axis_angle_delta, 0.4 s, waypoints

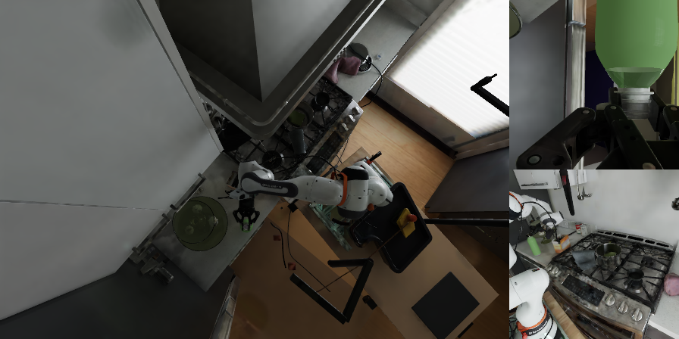R 223 635 196, -71 60 -37, -65 -76 1, 27. Camera 247 560 1503, 14 -11 -98, -62 -78 0

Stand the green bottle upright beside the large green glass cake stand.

position: 0.0 0.0 0.0; rotation: 0.88 -0.32 0.36 0.2; gripper: 0.5
